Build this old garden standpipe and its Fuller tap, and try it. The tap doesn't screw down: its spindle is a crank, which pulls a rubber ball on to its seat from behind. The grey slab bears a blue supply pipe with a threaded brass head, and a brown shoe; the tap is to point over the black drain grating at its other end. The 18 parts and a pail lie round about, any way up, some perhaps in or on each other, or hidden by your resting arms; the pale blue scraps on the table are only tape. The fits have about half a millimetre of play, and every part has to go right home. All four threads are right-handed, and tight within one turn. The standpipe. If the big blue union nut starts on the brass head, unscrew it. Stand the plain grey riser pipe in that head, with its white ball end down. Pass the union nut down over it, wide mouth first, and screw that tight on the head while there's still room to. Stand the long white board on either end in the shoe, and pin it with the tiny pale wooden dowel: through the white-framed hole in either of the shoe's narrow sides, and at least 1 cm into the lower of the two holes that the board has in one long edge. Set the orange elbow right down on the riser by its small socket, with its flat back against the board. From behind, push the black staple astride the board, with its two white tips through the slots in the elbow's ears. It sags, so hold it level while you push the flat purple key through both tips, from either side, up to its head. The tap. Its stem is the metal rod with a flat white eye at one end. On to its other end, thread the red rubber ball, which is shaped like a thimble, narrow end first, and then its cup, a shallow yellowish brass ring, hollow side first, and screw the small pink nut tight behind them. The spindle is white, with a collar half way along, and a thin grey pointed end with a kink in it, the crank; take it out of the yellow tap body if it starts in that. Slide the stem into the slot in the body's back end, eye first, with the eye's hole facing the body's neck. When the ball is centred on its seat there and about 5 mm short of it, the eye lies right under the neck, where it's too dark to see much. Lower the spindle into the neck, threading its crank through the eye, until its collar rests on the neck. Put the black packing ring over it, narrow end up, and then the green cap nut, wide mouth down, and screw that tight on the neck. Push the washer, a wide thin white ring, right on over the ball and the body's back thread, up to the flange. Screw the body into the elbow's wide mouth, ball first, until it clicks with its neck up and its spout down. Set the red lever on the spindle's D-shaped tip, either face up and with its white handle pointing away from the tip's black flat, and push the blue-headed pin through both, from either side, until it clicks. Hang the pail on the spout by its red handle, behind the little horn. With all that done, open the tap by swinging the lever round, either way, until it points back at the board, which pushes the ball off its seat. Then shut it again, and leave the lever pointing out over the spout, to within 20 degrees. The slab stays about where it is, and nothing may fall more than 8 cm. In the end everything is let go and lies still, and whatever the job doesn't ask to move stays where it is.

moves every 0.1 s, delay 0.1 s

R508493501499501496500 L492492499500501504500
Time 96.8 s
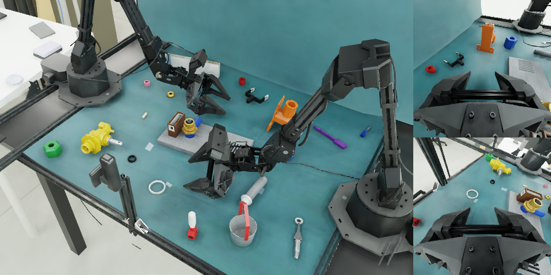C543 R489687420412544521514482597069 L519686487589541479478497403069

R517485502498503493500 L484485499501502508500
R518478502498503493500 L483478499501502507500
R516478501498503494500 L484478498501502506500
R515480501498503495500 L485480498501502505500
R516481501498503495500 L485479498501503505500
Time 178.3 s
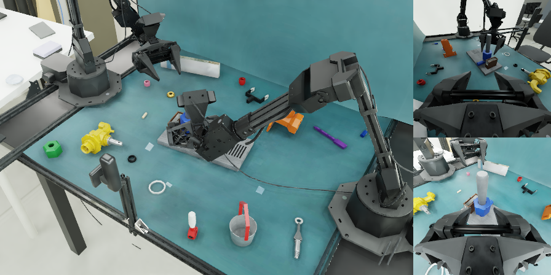C543 R492676457480540590598501522064 L475668501548527417414497449064

R512484478 L501504528506490506500
R521481480500499501500 L501503527506490505494
R527478478 L502503527506490505500
R526480482497492504500 L503502526506491504495
R521485486495486506500 L503502525506492504500
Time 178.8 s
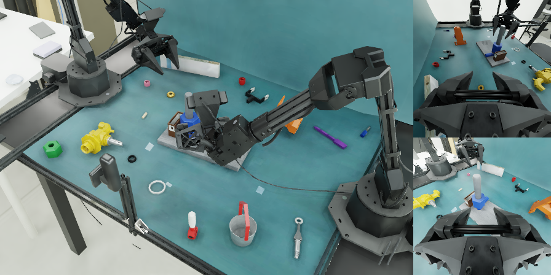C543 R499669447477540589597502524064 L476670512557538427423493436054

R518489490493482507500 L504502527506491504494
R518491493492482507500 L504502529507490505500
R518492494491483506500 L504502530507490505494
R517493493491484505500 L504502530507490505500
R516494493491485505500 L503502528506490504495
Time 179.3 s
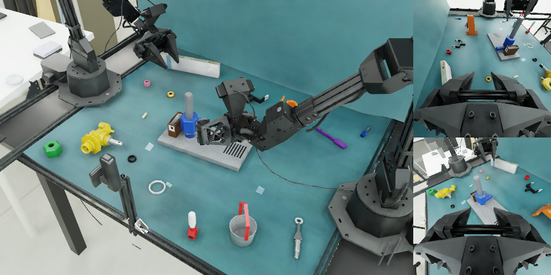C543 R505663442451545575587517547064 L476672523563549439434492426045

R516496492491487504500 L503501527506491504500
R517497493492488502500 L504501528507491504495
R516497492492489502500 L504501529507490505500
R516497493492489501500 L504501533507489505500
R516497493492490500500 L504502535508488505500
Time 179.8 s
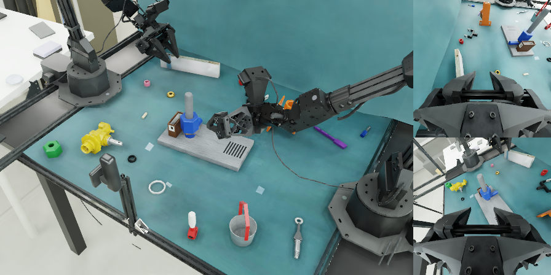C543 R511659439434549557574530561064 L477674534566558452446492416039

R516499493493491498500 L505503541509486507500
R516499492493491498500 L506505544510485508500
R511501495495494498500 L506502532508489505500
R512501496495495497500 L507503522506493503500
R513501494494494496500 L509505517505495502500
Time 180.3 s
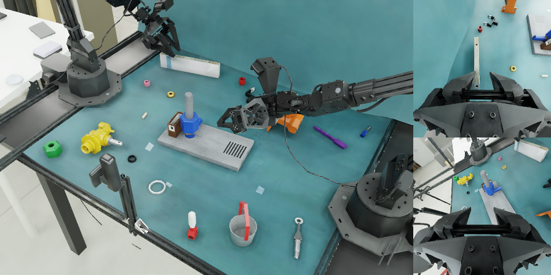C543 R516655435427553542565535568064 L479677549566570472464497407039

R515499493493493494500 L513509511504497501500
R516499494494493493500 L515511503
R515497494496493491500 L512506500
R513494494496493491500 L508501502
R512492495497494490500 L505498503
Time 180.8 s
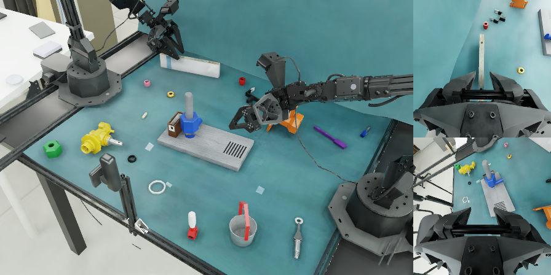C543 R523654431429564529560534572064 L482681550566571475466498406039

R512492496497494490500 L504498503
R512491496497495488500 L504498503
R512492496497495487500 L504498503
R512492495498495486500 L504498503
R512491495499495486500 L504497503
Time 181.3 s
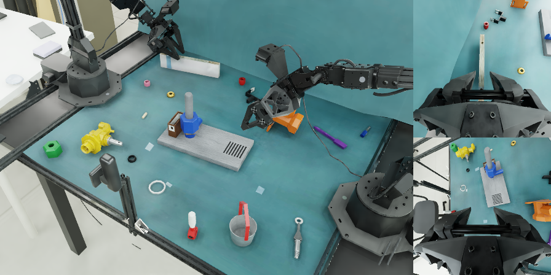C543 R529650428440577520558525577064 L482681551566571475466498406039

R513491495500496483500 L504497503
R513490493500496481500 L503498502
R513491491501495479500 L503498501
R513492492502496478500 L503498501
R512492492501497483500 L503498501
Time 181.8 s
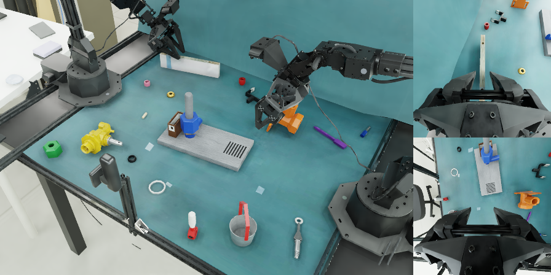C543 R537646426463591519558506581064 L482681551566571476467499406039

R511493492500498489500 L503498502
R511493493500500495500 L503498502
R511492493
R509491493
R508494493
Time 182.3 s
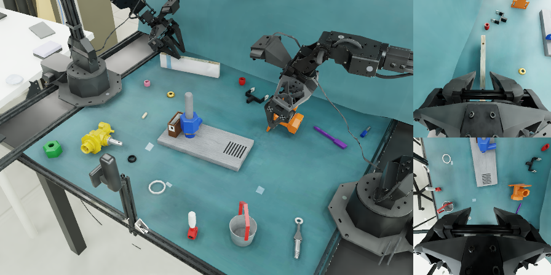C543 R543642423471594520557500582064 L483680551566571476467499406039

R506497493
R504498494
R504500494
R504500495
R504500494
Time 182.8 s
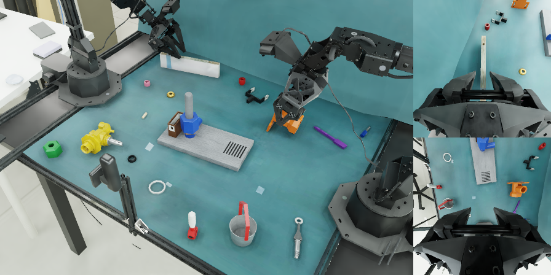C543 R546639421471593521557500582064 L483680551566571476466500406039

R504501494497500498500
R502503495497500498500
R499504497
R498504498
R497504498
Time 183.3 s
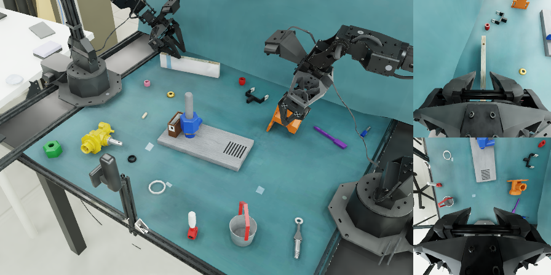C543 R548638420471594520557500582064 L483680551566571476467500406039

R497504498
R497504499
R497504499
R497504499
R497504499
R497504499
R498503499
R498503499
R498503499
R497503499
R498503499
R498502500
R498502500
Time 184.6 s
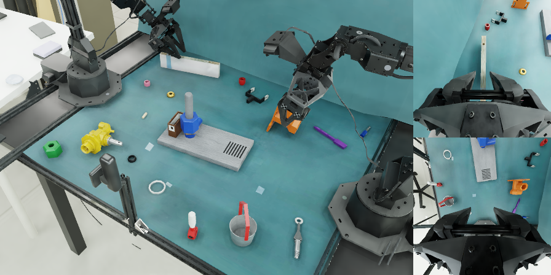C543 R548639420472594519557500582064 L483680551566571476467500406039

R498501500
R498501500
R498501500
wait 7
L505506498
L510511496
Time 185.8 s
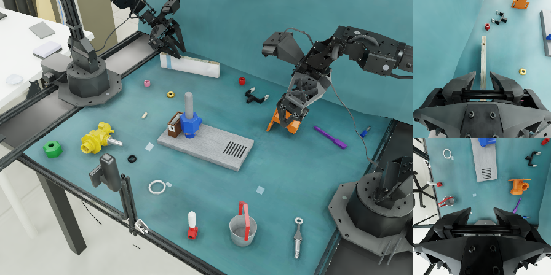C543 R548639420472594518557501582064 L483680551566571476467500406039

L509509495
L509508496
L508509498
L507507498
L507506498
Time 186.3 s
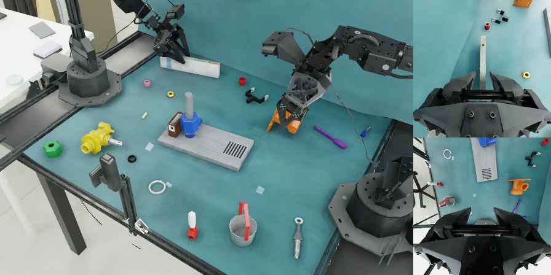C543 R548639420472594518557501582064 L487685549566571476466499406039

L507505499
L506505498
L505504499
L505503499
L505504499
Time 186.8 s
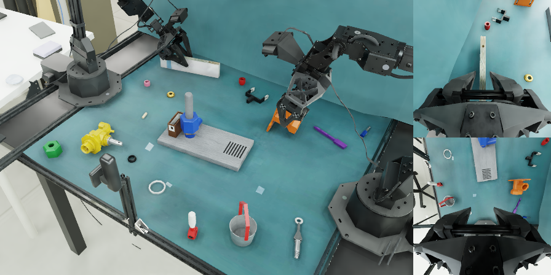C543 R548639420472594518557501582064 L489687549566571476467499406039

L505504499
L503502499
hold
hold
hold
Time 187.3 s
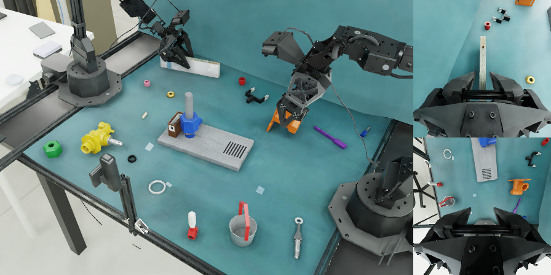C543 R548639420472594518557501582064 L491688548566571476466499406039

L500500500500500500462
L500500500500501500462
L500500500500500500477
L500500500500500500486
L500500500500500500486
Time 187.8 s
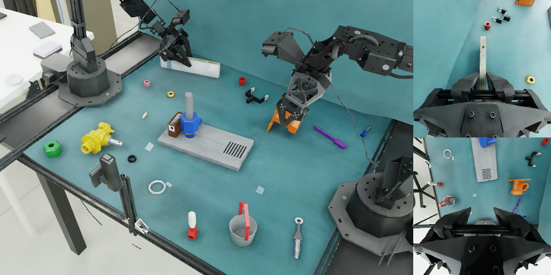C543 R548639420472594518557501582064 L491688548566571476466499406016

L500500500500500500486
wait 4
R490506503501504501500 L500492499
R479512507503508502500 L500484499
R475514507503508502500 L500477497499498503490
R478513506503506501500 L501473494499497505490
R479514507503507501500 L500474484498494509490
R478514507503507501500 L499476477497492513490
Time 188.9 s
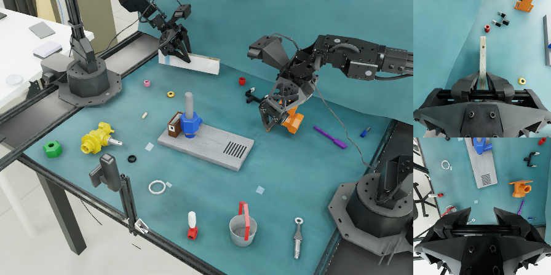C543 R538644423473593525568500574064 L490682545561575476473491404016

R477513507503507501500 L500481477498493512490
R477511507504507502500 L500485482499495509490
R478509507504507502500 L500487487500495508490
R479508507504506502500 L500487487499495507490
R479508508504506502500 L501487486499495507490
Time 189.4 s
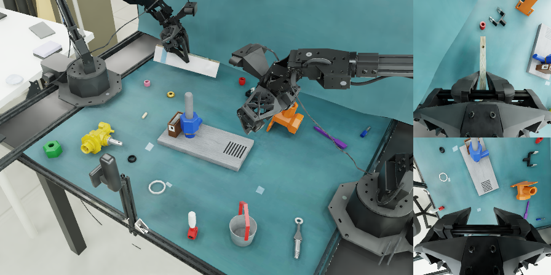C543 R529650426475592532577499564064 L489677536549584477488481403016

R478508508504507502500 L501486486499495507490
R476509508504507502500 L501486486499495507490
R476510507504507502500 L501486487499495507490
R476509507504507502500 L502487487499495507490
R478508507504507502500 L502486487499495507490
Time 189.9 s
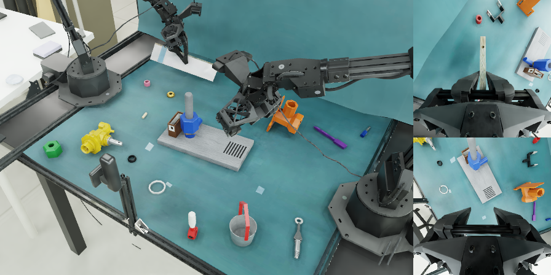C543 R520656429478590538584498555064 L488674529539589477499475403016

R479506507503506502500 L502486486499495506490
R480506507503506502500 L502486486499494506490
R479507508504506502500 L502486486499494507490
R477507508504507502500 L502486486498494507490
R476507508504507502500 L502486486498495506490
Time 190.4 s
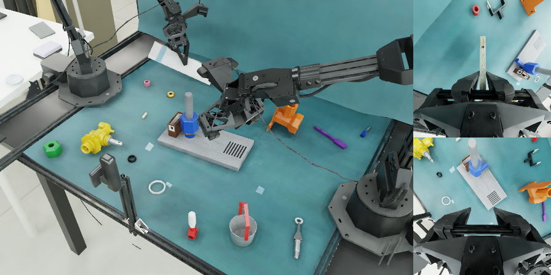C543 R510662432482588544590498543064 L487670521527593476514471405016

R476506507504507502500 L502487486498495507490
R479505507504507502500 L502488486498494507490
R481505507504506502500 L502489486498494507490
R481505507504506502500 L501490485498494508490
R480504508504507502500 L502490485498495508490
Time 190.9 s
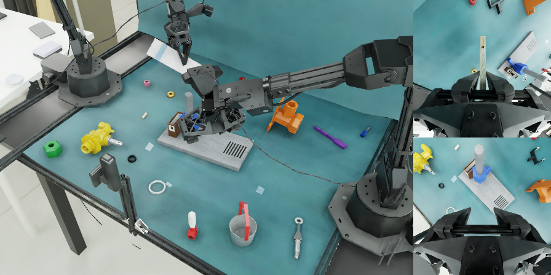C543 R501667435486586549595498531064 L486666514518595473528469409016

R478504508504507502500 L502490486497494508490
R477505508505508502500 L502490486497494508490
R478504508505508502500 L502490485497494507490
R478503507504507502500 L502490484497494507490
R476503508504507503500 L501490484497494508490
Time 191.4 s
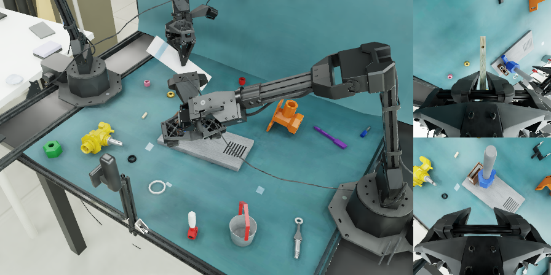C543 R491673438491583554598499518064 L486662506507595469541469414016

R474504509505509503500 L502489484497494508490
R483499506504506502500 L502490484497493508490
R493494503503502501500 L502490484497493508490
R498489502 L501490484497494508490
R499489502 L501489484497494508490
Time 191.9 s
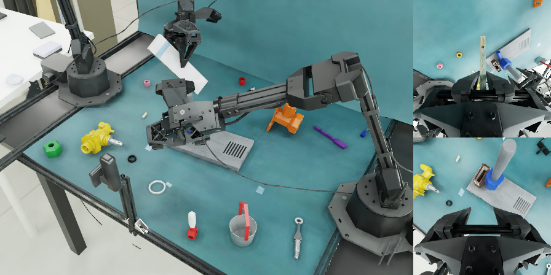C543 R485677440494582557599500510064 L485659500498594465552471420016

R500488502 L501490483497494508490
R500488502 L502489483497494507490
R500488502 L501489483496494508490
R500489502 L501490484496493508490
R500489502 L501489484496493508490
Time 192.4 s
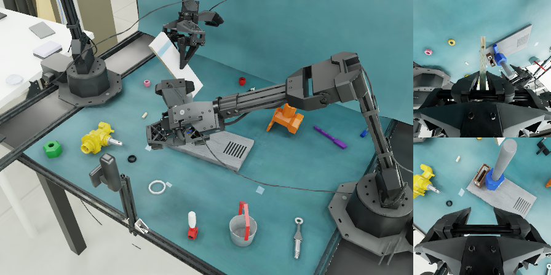C543 R484677440494582557599500510064 L484655491488590459565476428016

R500489502 L501490483497494508490
R500488502 L501489483497494508490
R500488502 L501489482496494508490
R500489501 L501489483496493508490
R500490500 L501489483496493508490
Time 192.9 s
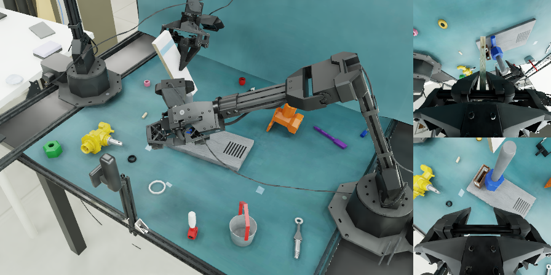C543 R484677440495581558599499510064 L484652485480586453574481435016

R500491500 L500489483496493508490
R500494500 L500489482496494508490
R500496500 L500489482497494508490
R500496500 L500489482497493508490
R500496500 L500487480496492509490
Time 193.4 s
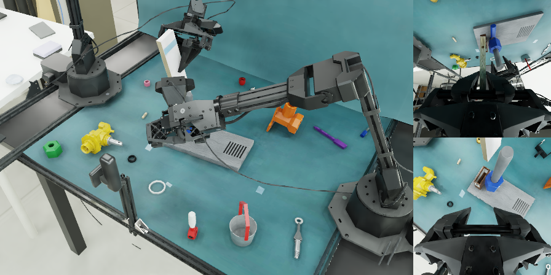C543 R484676441494581558599500511064 L483648477474580446582489444016

R500496500 L500487479495492510490
R500496500 L500489482495494508490
R501498500 L501494485496495506490
L501499487497495505490
L501500489498495504490
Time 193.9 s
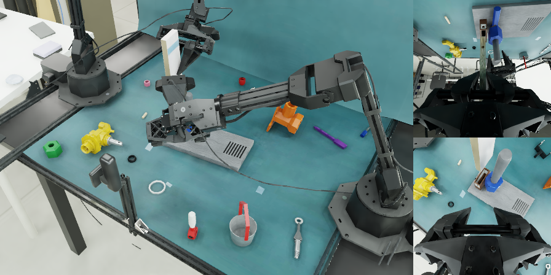C543 R484674441493581559599501511064 L483646469469573439588498453016

L500503493499497503490
L499505496
L499508499
L499509499
L499508499
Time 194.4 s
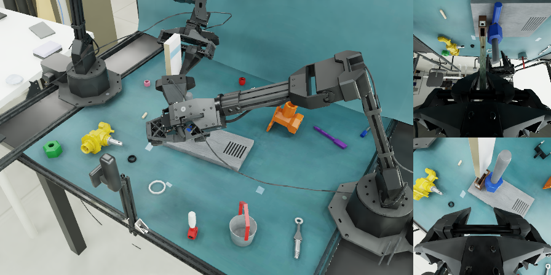C543 R484674441493581559599501511064 L483648467469571437590500456016

L498504500
L498501500
hold
hold
hold
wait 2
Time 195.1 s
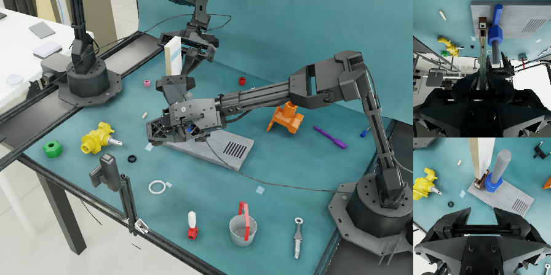C543 R485674441493581559599500511064 L483649467468571437590501456016

hold
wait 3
L499503500
L498507499
L499508499
L499507499500500499490
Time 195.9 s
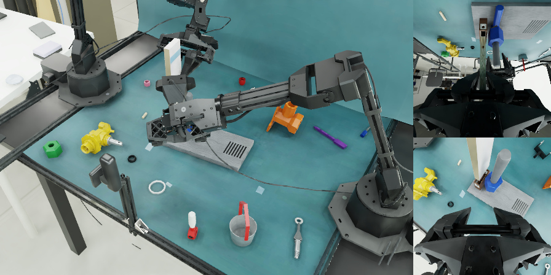C543 R485674441493581559599500511064 L482651467469571437590500456016

L499508499
L500508499
L500508499
L500505500
L500504500
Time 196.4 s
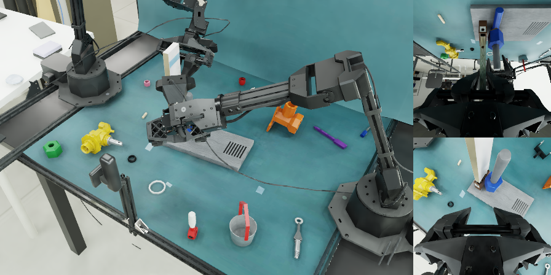C543 R485674441493581559599500511064 L482653467470571437590499456016

L501503500
L500503500
L500503500
L501503500
L501503500
L501503500
L501503500
L501503500
L501502500
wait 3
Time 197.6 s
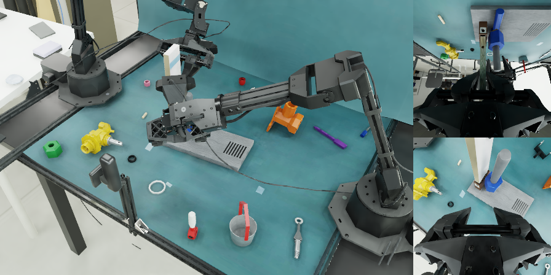C543 R485674441493581559599500511064 L482654467469571437590500456016

hold
L500501500
L499503500499501500490
L500503500
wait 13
L499502500
L500503501
L499503500
L499502500
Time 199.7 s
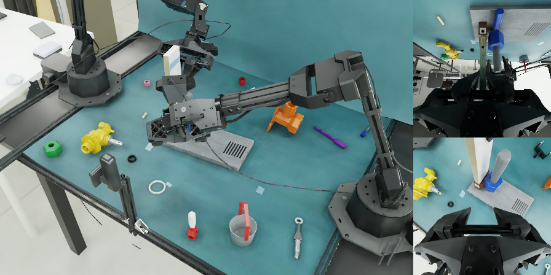C543 R485674441493581559599500511064 L482655467469570436589499455016

L499502500
L500502501
L499502500
L499502500
L499502500
L499502500
L499502500
L499502501
L500503501
L499502501
L499502501
L500505501
L499508500
L500507500
L500507500
L500507500
L500507500
L500507501
L500506500
L500506500
L499507500
L499507500
L500506500
L500507500
L500507500
L499507500
L500506500501502500490
L501506501500504500490
L500506500500502500490
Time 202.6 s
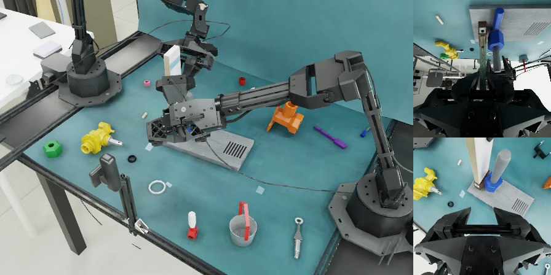C543 R485674441493581559599500511064 L482655467468569435589498455016

L500506499501499500490
L499506499502497500490
L499506500502495499490
L499502501501498499490
L500497502500502499490
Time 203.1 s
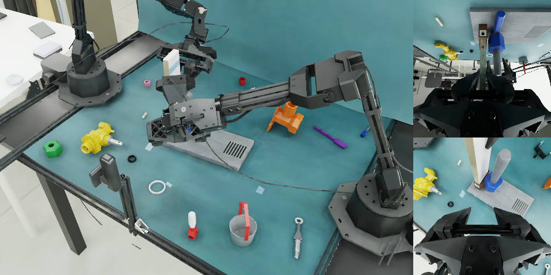C543 R485674441493581559599500511064 L482658466470570435590499457016

L501497502
L501497501
L502496501
L501497501
L501497501
L501497501
L501496501
L501497501
L501497501
L501497501
L501497501
L501497501
L501497500
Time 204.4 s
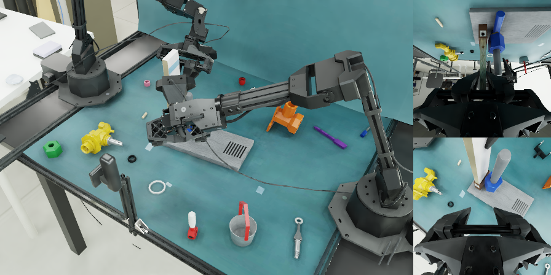C543 R485674441493581559599500511064 L482658466469570436589498455016

L501497500
L501497500
L501498501
L501497500
L501502500
L501508500
L501513500
L501518501
L500513500
L500512500
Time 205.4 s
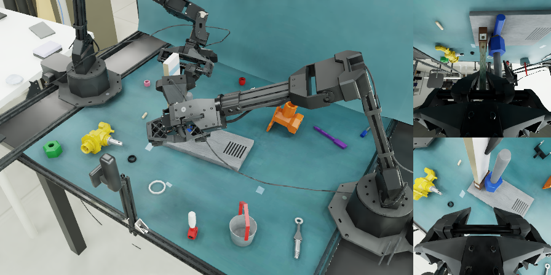C543 R485674441493581559599500511064 L482661466468570436589499455016

L500512500
L500512500
L500509500
L500508500
L500510500
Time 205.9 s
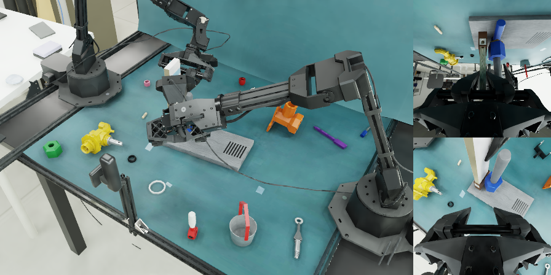C543 R485674441493581559599500511064 L482664466468570436589499455016

L500511500
L500510500
L500507500
L500505500
L499504500
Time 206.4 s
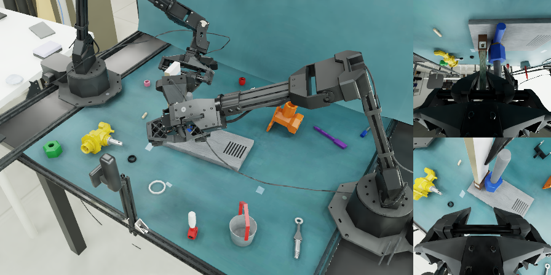C543 R485674441493581559599500511064 L482667466468570436589499455016

L499504500
L500504500
L500504500
L500504500
L500504500
L500504500
L500504500
L500504500
L500504500
L500504500
L500504500
L500506501
L501509501
L500509500
L500509499
